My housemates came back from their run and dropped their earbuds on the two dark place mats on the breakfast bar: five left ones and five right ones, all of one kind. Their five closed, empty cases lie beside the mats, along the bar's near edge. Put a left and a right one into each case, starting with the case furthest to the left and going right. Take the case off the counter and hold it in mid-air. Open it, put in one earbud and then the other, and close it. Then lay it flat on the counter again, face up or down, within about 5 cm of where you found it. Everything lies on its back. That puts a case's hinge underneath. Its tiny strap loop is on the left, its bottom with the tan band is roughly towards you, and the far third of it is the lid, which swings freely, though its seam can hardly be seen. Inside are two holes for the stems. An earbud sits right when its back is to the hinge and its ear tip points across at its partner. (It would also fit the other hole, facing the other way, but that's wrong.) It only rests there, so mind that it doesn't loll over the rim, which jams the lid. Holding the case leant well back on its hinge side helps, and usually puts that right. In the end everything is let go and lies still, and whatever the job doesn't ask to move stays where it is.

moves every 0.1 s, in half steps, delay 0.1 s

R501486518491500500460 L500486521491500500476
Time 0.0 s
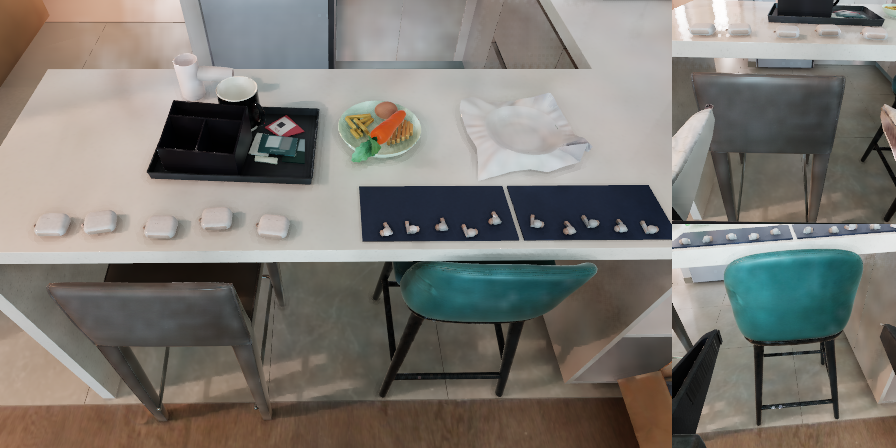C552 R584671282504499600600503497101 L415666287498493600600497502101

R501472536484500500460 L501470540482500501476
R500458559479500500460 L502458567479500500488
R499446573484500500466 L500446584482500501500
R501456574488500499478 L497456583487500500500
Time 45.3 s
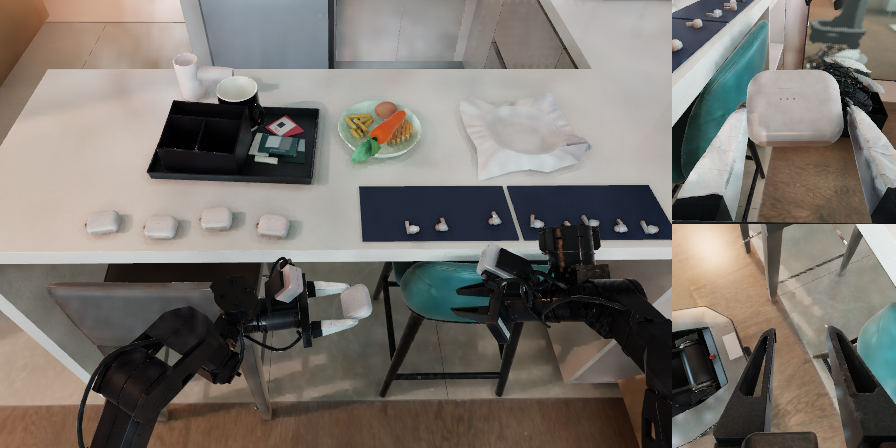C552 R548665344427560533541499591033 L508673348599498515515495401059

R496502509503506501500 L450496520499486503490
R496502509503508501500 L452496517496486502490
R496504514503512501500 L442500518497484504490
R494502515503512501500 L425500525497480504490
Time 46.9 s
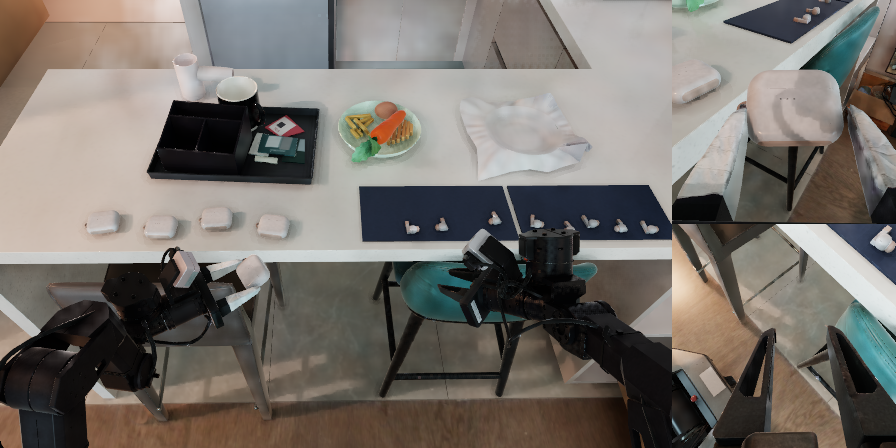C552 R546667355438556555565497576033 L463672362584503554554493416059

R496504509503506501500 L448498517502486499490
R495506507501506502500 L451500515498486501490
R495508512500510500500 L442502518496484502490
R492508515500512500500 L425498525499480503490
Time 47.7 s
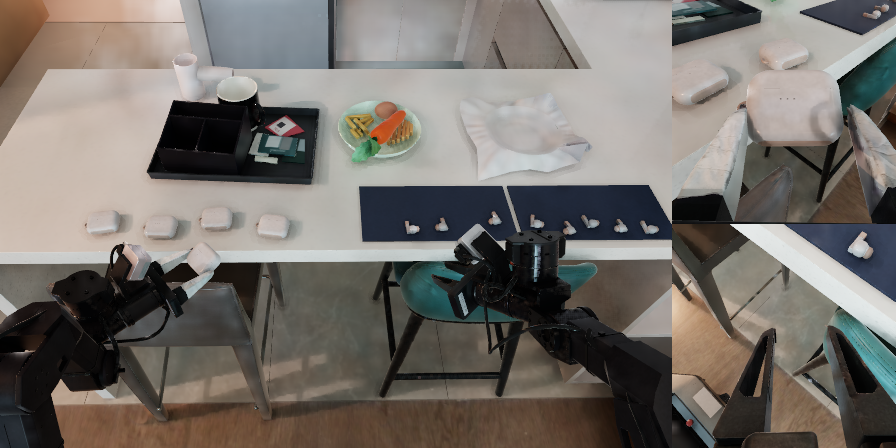C552 R545668360444553564574497567033 L441672369571506570570493429059

R495508507500506500500 L446496518501486502490
R495506507500506500500 L450496518499486503490
R496506514501510502500 L441496521499484503490
R492506515501510502500 L423494526501480502490
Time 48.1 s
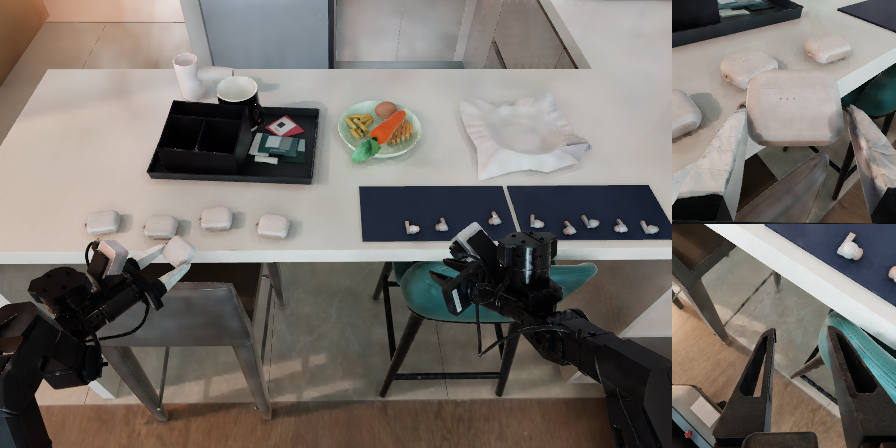C552 R544669363448552568578496562033 L430672372563507577577493437059

R495508507 L446496518501486502490
R495506507500506500500 L450500518499488503490
R496504514503510501500 L439502522496484502490
R492506515503510501500 L423500526498480501490
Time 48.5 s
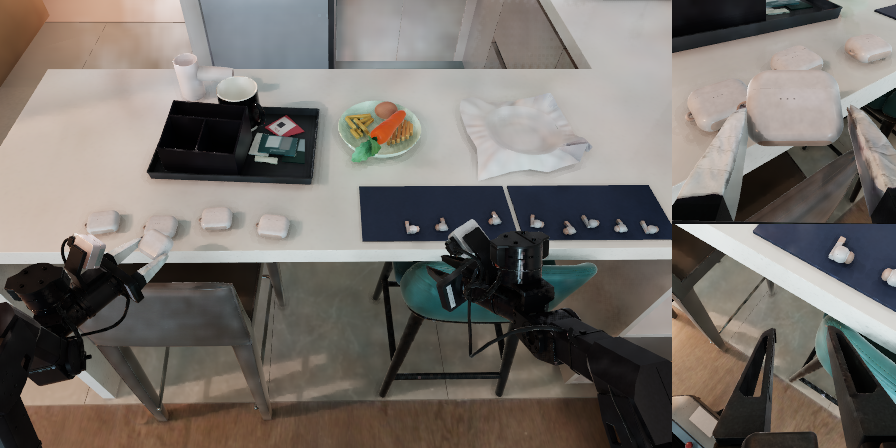C552 R543669365452551571582496558033 L419672376555508583583494445059

R493508508500506500500 L448500517501486502490
R493506508500506500500 L450502518499488503490
R495502512501510502500 L439504522496484502490
R494504515502510504500 L421500527499480503490
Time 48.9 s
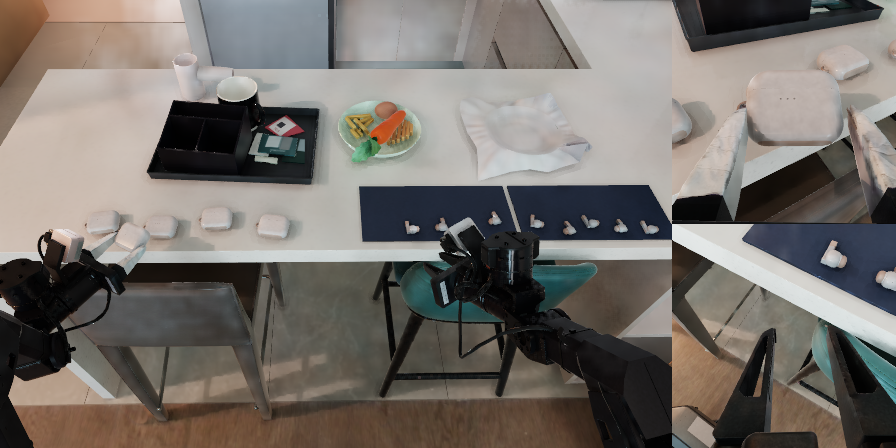C552 R543670367456551574585497552033 L407671379546510588589494454059

R494502510 L448500517499486503490
R494504510503506501500 L450502516498486501490
R496504514503510501500 L438500520498484501490
R493506513501510502500 L423498526499482503490
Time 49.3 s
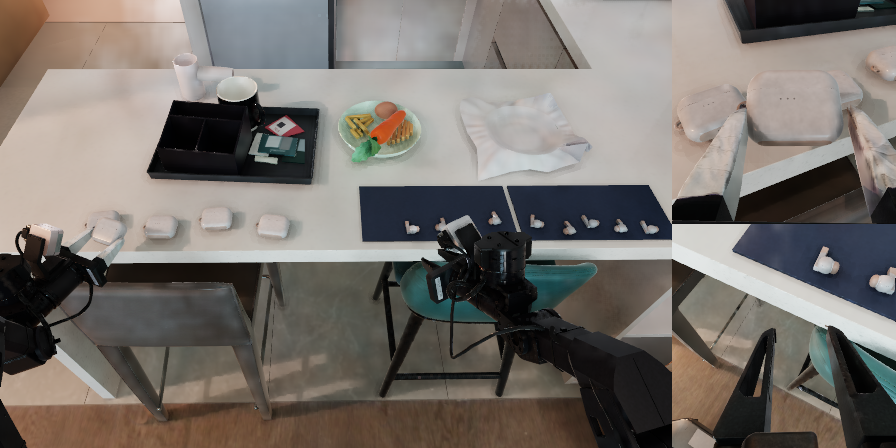C552 R542670370460549578588497547033 L396671383536511592593495464059

R493504508 L446500518499488503490
R494502510502504499500 L450502516499488503490
R496502514503508501500 L438502520499484503490
R494504515501510502500 L424500523499480503490
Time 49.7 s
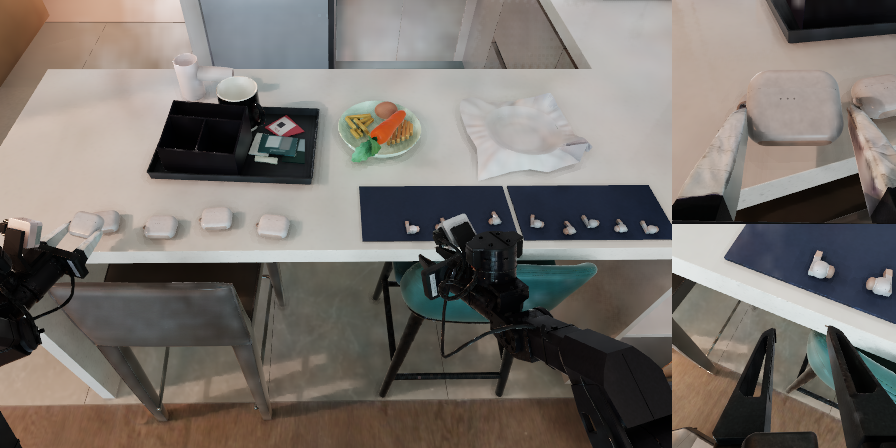C552 R542671372464548580590497543033 L385671386527512595596496473059

R494504510 L447502515498486501490
R494502510501506502500 L450502516496488502490
R495502512503508501500 L437504523496484502490
R493504513503508501500 L425500525499480503490
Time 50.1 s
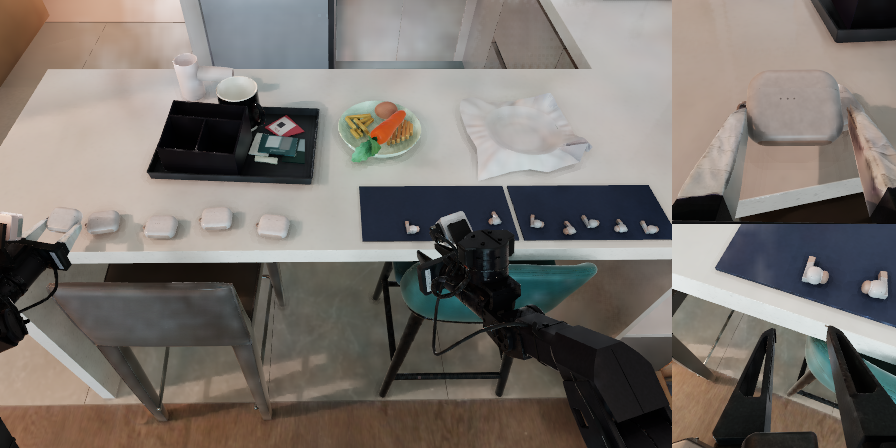C552 R541671374468547582593498538033 L373671390517515598599496484059

R492506515501510502500 L440520523487480505490
R493508520504512503500 L459538525473482505490
R492510523504512503500 L483544523467486502490
R493512520501512502500 L499546519466488500490
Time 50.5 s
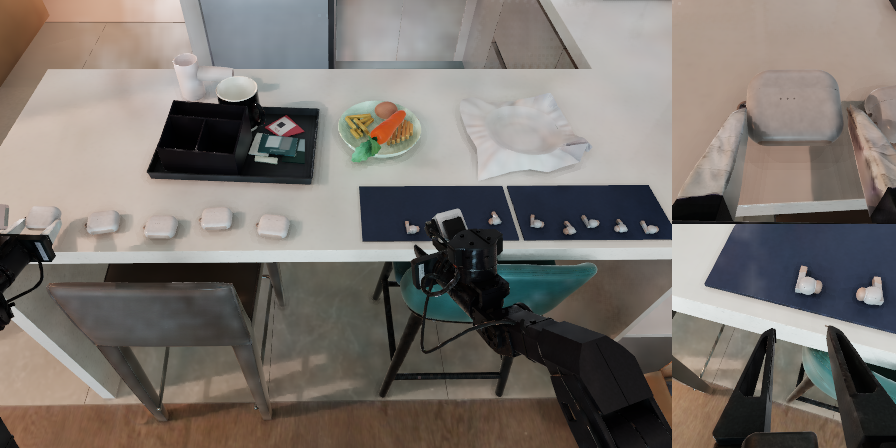C552 R541672377474545585595498530033 L362676393502527596600499499059

R493510520501512502500 L507540512471494502490
R493508520503512501500 L505532509479498502490
R493510520503512501500 L501518506489498501514
R493512520501512502500 L500508504497500499510
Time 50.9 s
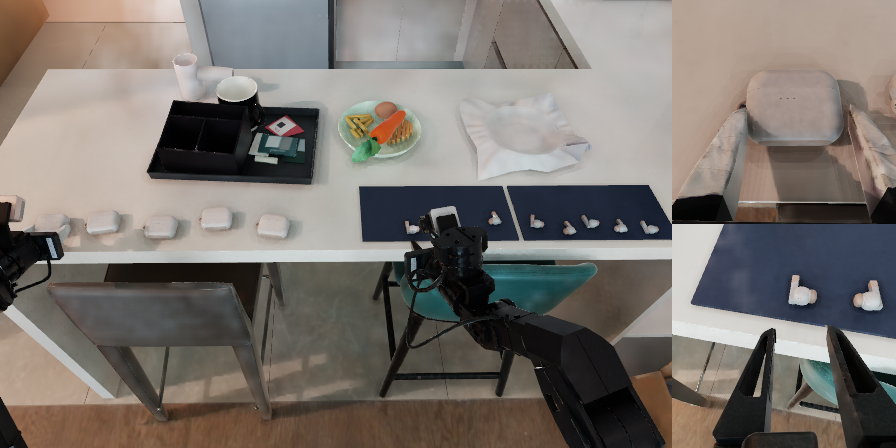C552 R540674381481544588598499521033 L362683395497543590600500504060

R494514519501510502500 L499486482500500500507
R494514519503508501500 L495468462
R496514518501508502500 L518458454500496500500
R495512516501508502500 L537452455503492501500
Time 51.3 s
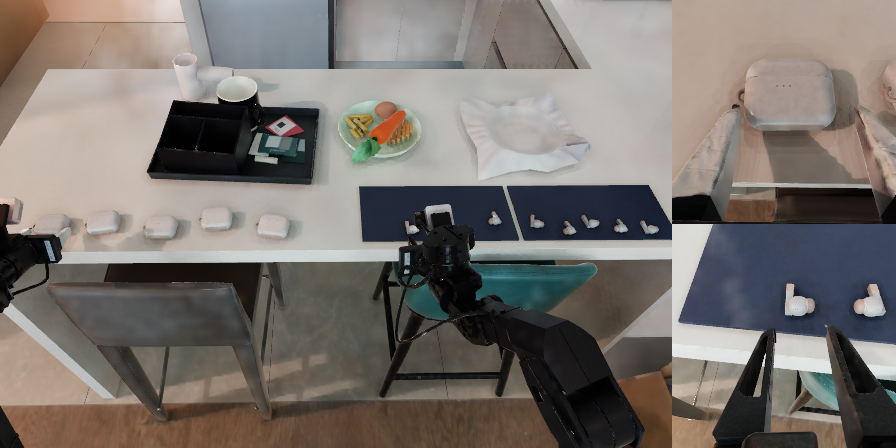C552 R540676385487543589599499514033 L362680391496545589600500505068

R495506512501506502500 L543468470
R496508509501504502500 L557490487500496500500
R498506508503504501500 L562504496499490498500
R498508508500504500500 L572514498499492498500
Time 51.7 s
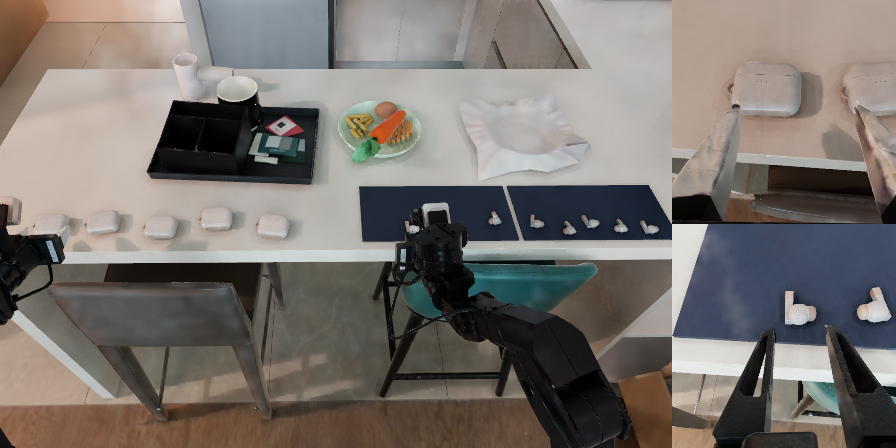C552 R539677387490542590599500510033 L369674386490542590599501511068

R496504505 L550510500
R496502505501502502500 L536506499500498500500
R497502504 L529504498499494498500
R499504503 L533506498
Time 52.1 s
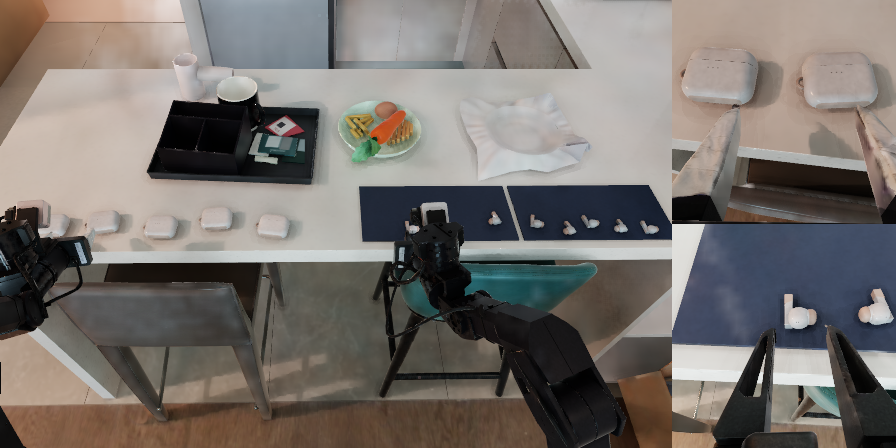C552 R539678389492542590600501509033 L378676386486543589599500515068

R498502501500502500500 L532504501500498500500
L523504501
R496502502 L521506500497498499500
L518506499497496499500
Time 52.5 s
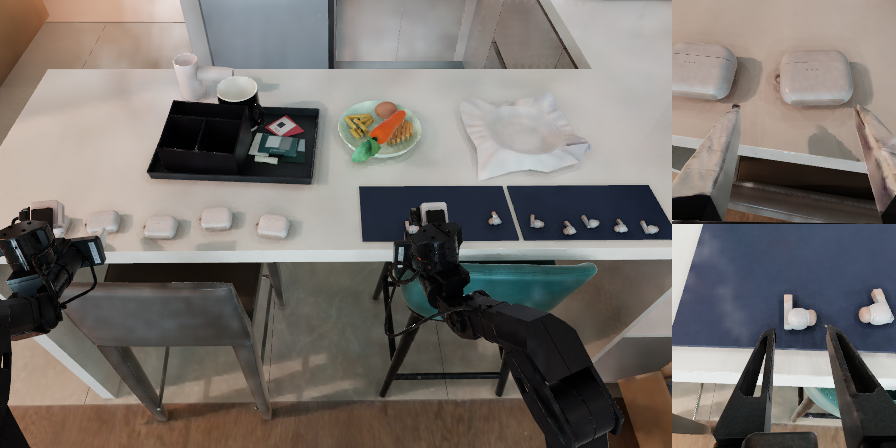C552 R539678389492542590600501508033 L383676386485542589599500517068

L518504499
L520506498
R499500503500502500500 L515506499
L509504500
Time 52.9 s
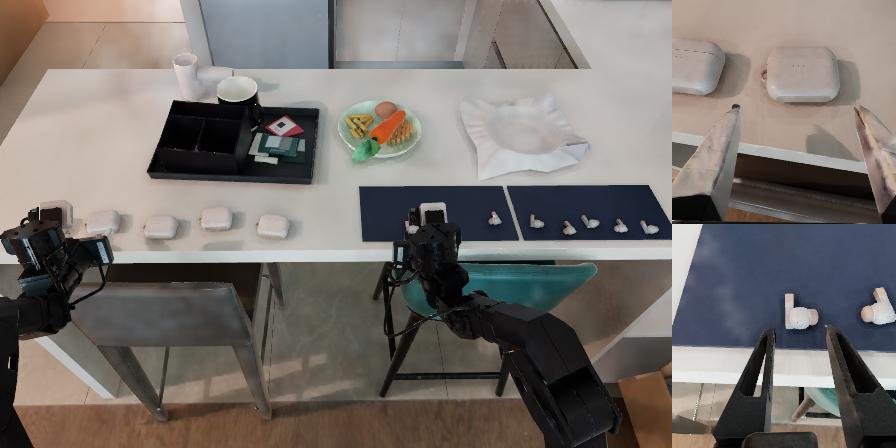C552 R539678389493542591600501508033 L386676386483543589598500519068

L504504500
L502504499
L502504499
L502504499
L502504499
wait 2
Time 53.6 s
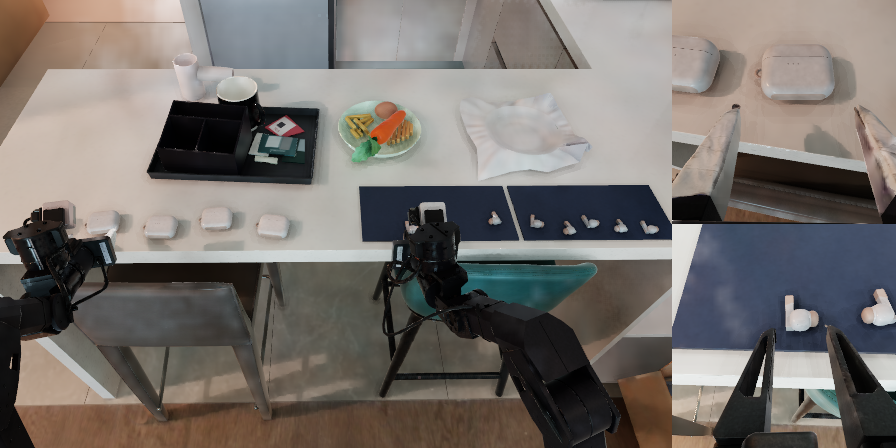C552 R539679389493542591600501507033 L387676386483543589598500518068

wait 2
R507512517502502499500 L500510521500500500509
R511522533 L501518536500500500509
R512526530 L502518533500500500505
R511522524 L499520528
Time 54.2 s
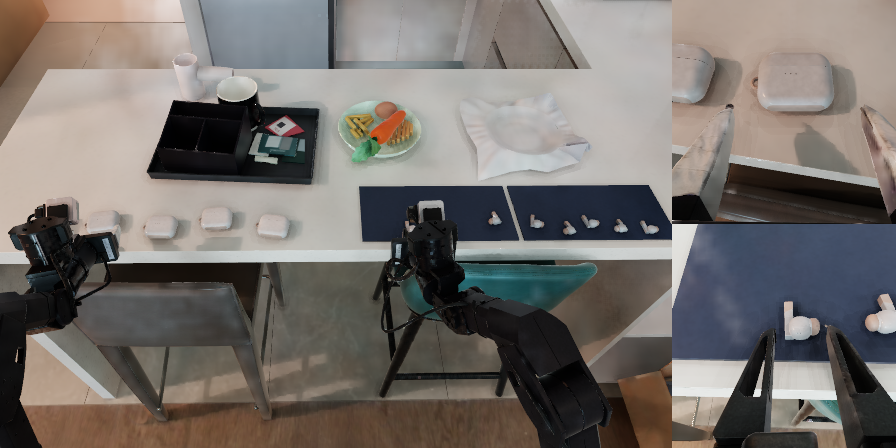C552 R539681393494542591600501506033 L387678390483543589598500519076

R504516516 L496516527
R500512513 L495514525
R503512510 L496514522
R504508507 L497508515
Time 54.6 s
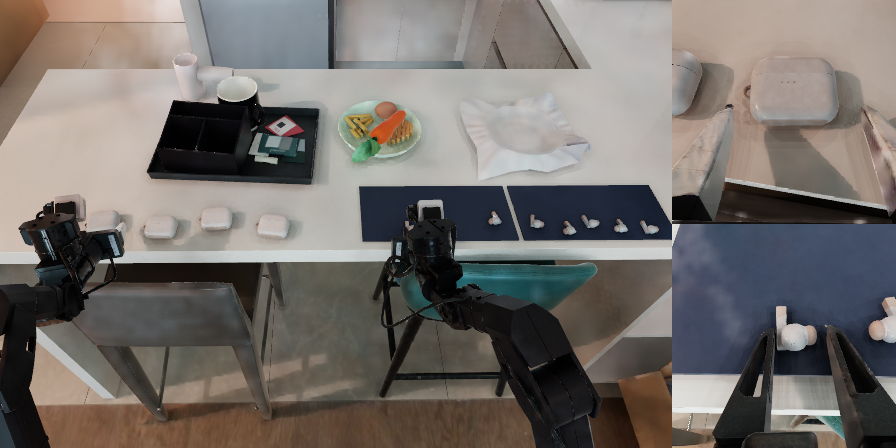C552 R540684395494542591600501506033 L387681394483543589598500519076

R505506504 L499504514
R504504503 L499504514
R503502501 L497506515
L497508515
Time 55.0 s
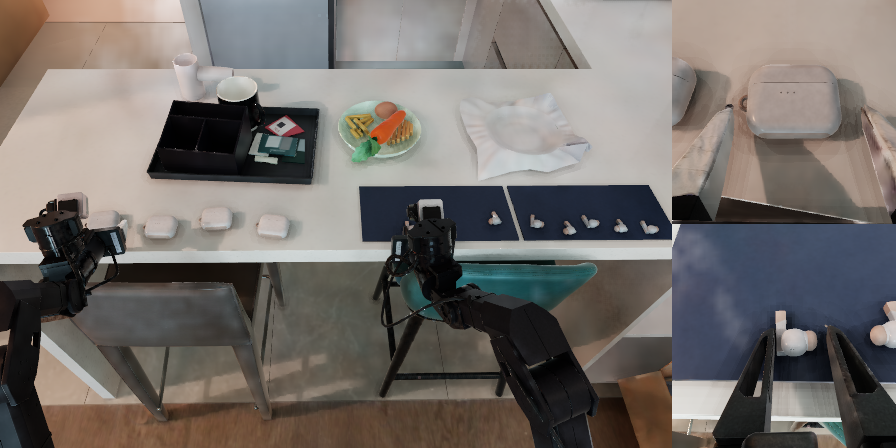C552 R540684396494541591600501506033 L387683396483543589598500519076

L498506513
R503502501500502500466 L498502508502500499460
R503504501500502500466 L497500504502500499460
R500502500500500500477 L499498503500502500460
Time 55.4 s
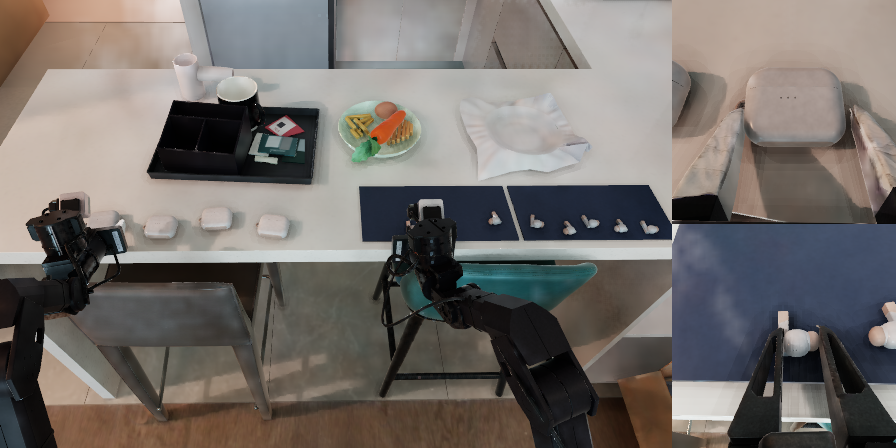C552 R540684396494541591600501506023 L386684398483543589598500519061

R500502500500500500477 L498498501500500500460
R500502500500500500477 L496496502501500502460
L497496504501500502460
hold
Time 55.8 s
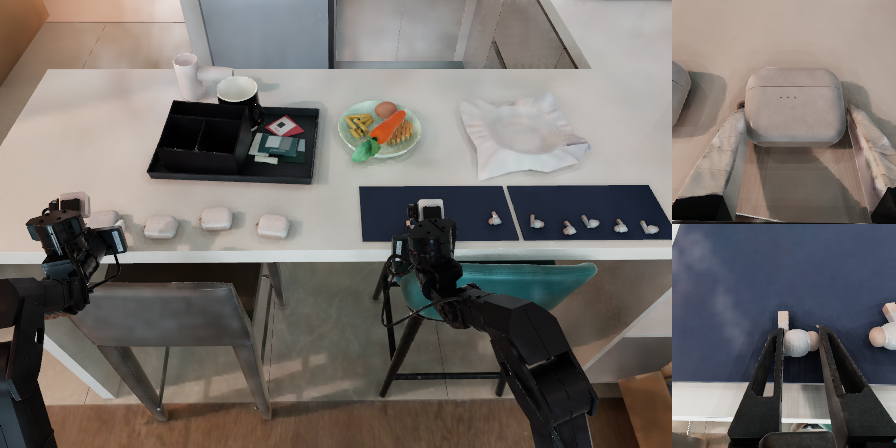C552 R540684396494540591600501506023 L386684398483543589598500519059

hold
hold
hold
R500474500496492497490 L497470499504510498490
R499446498494482494490 L495442498507520496490
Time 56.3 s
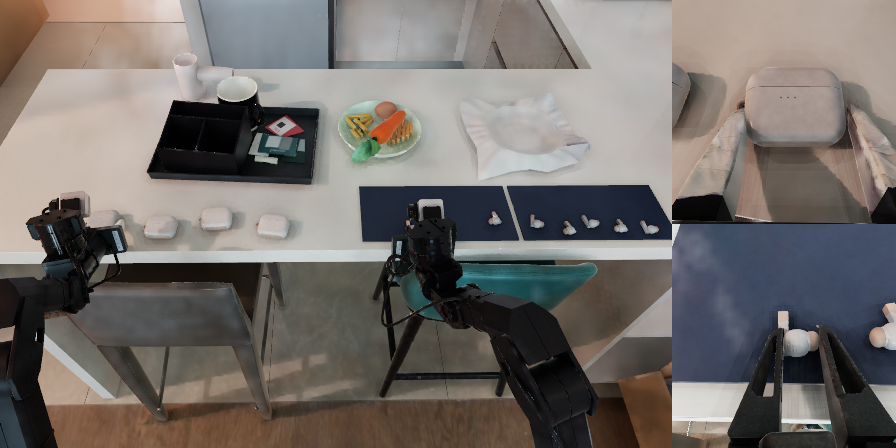C552 R540684396494541591600500507023 L387684398485544589599499517059

R502434487492474493490 L509428488511526494490
R506426478494470494490 L529422482512530493490
R508438473498476496490 L553454476508528493490
R510458472498482496490 L565484474504522495490
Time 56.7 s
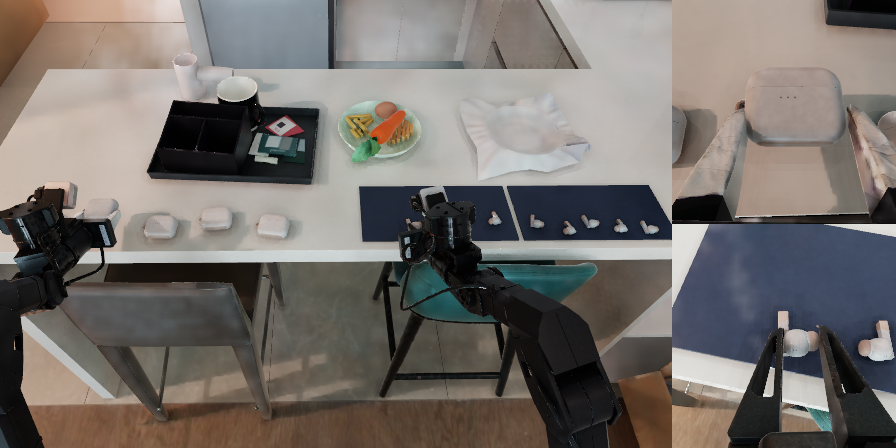C552 R540676393480549585597496526023 L391672396504538592600494498059

R507474467495480496490 L576502472503522496490
R505482475496486497490 L559504479503516496490
R509484475498488496490 L554502478504516498490
R505486468497482495490 L564498475505518497490
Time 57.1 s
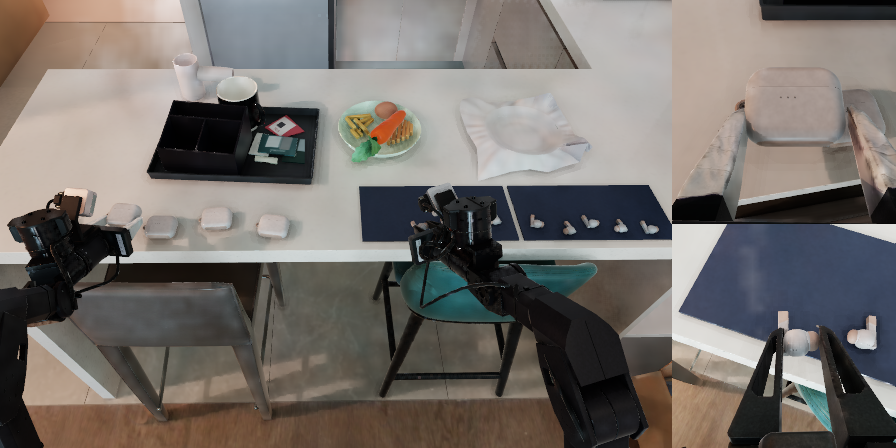C552 R541673388471552580593494537023 L403672392517536592598492484059

R508480464495480496490 L572500470504520495490
R508480477499490498490 L552502479503514496490
R508482477499490498490 L548502479503514496490
R505486468495484496490 L559500475504518495490
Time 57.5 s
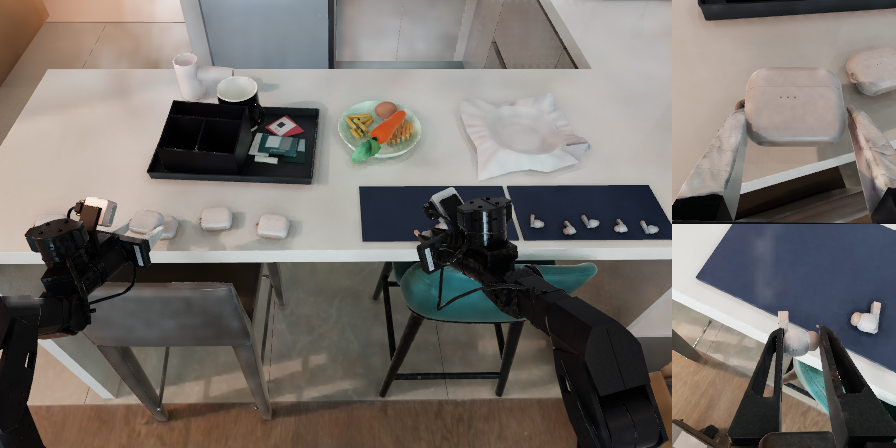C552 R542672382464556575588493548023 L414672388529533590596491473059

R508484464495482496490 L574502469504520495490
R506482478499490498490 L552502479503514496490
R506484478499490498490 L549502478503514496490
R505486472498482496490 L556500474504516495490
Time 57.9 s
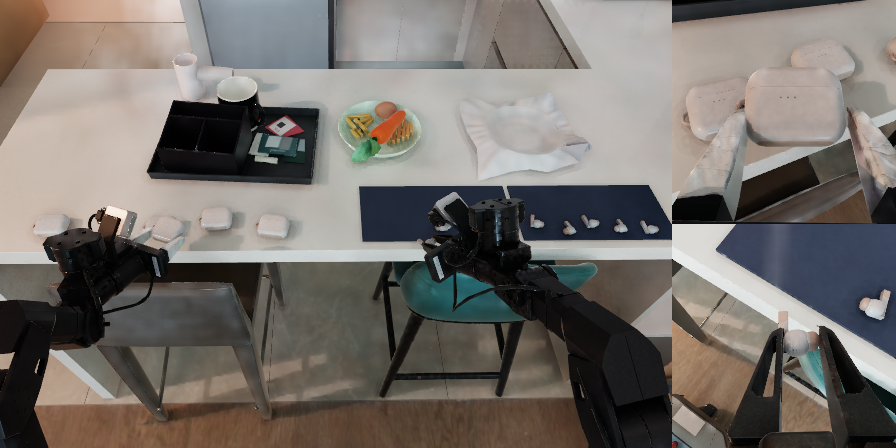C552 R543671377458559569582492557023 L425673384539530587592489462059

R507482467495482496490 L573502467503520494490
R507482480499490498490 L549502478503514496490
R504480482501490497490 L548504479503514496490
R505484472498484496490 L559504475503518496490
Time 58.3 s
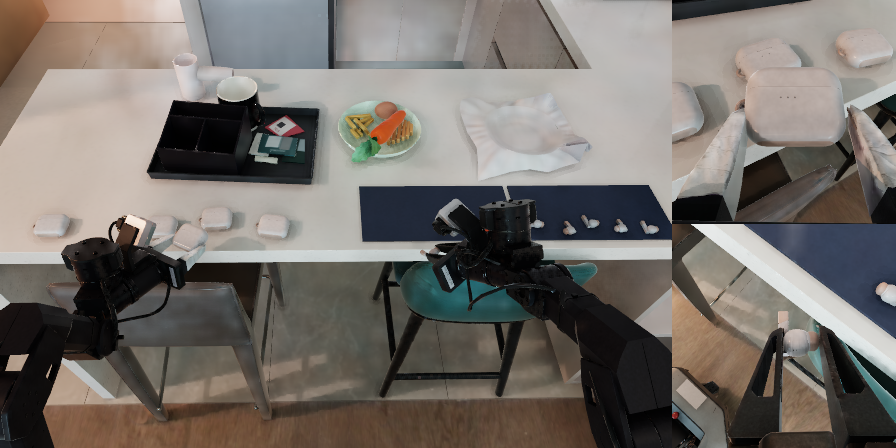C552 R544671372453563561575492566023 L436673380549526583587488452059

R507482467496482497490 L576510468502522495490
R507482483499490498490 L549508478501514497490
R505482484501490497490 L546508480501514497490
R503484476498486496490 L556506474503518496490
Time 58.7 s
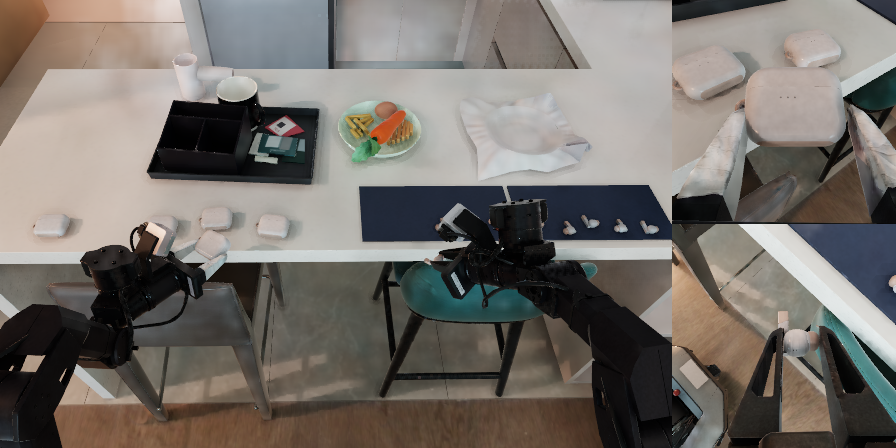C552 R544670367449566555568492573023 L447673376559522578581488442059

R506482469496484497490 L575508466503522494490
R504482482501490497490 L551508477501514497490
R507484483501492497490 L548510479501514497490
R505484475498486496490 L556506474503516496490
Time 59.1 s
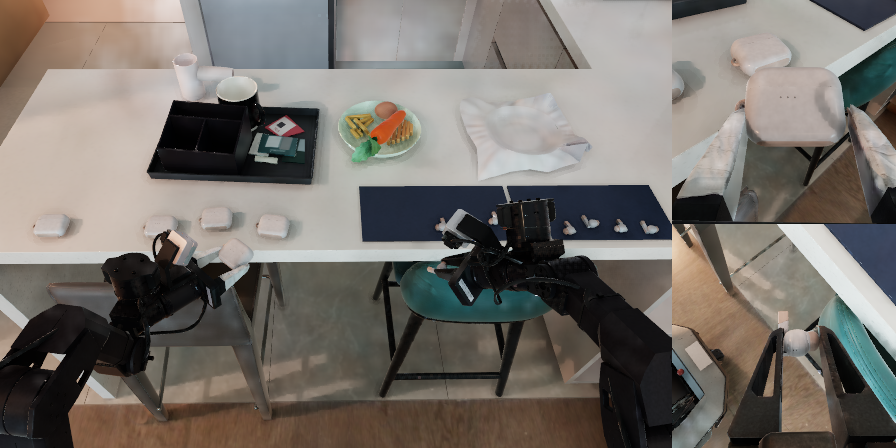C552 R545669362446569548560493579023 L458673371568519571573487433059

R507482471496484497490 L573508467503522496490
R505484484500490500490 L551510477499516498490
R503488485499492498490 L546508480500514496490
R504490478498488496490 L557504476502516495490
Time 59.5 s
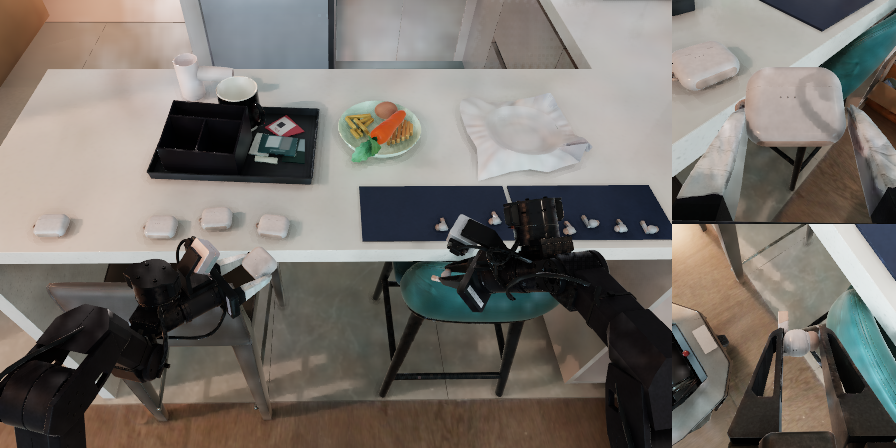C552 R546668357443572541553494585023 L468674367576516563565488425059

R504488473498484496490 L573506467504522495490
R505490484499490498490 L550508475501516497490
R503488485499492498490 L546508480501514497490
R505488479498488496490 L557504476503516496490
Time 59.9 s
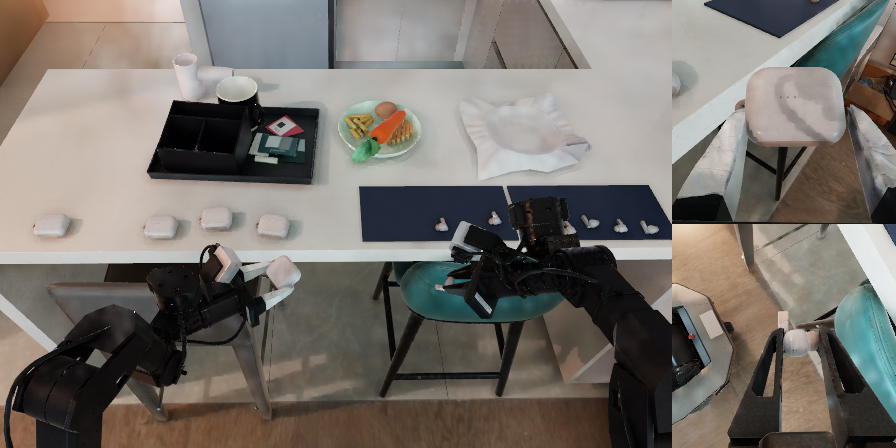C552 R547667353442574534545495589023 L479674362583512555556488418059

R505486475496486497490 L574504469504522495490
R504490486499492498490 L549504478503516496490
R502494487499492498490 L547504481503514496490
R501494481499488498490 L558502478504516495490
